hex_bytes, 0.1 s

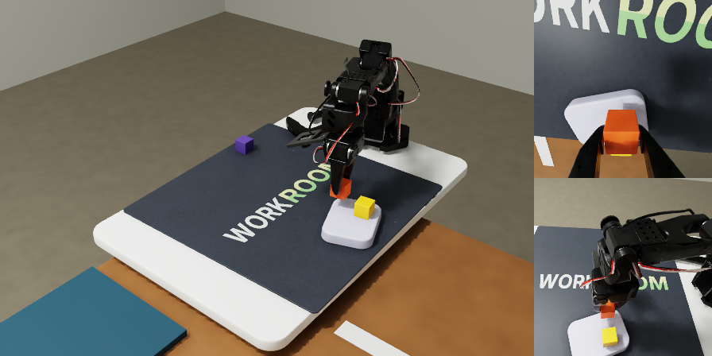R 116 542 833, -1 100 -2, 52 2 86, 23. Camera 606, 0 54 84, 100 0 0

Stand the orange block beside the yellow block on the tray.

7F980382B800800800FFF
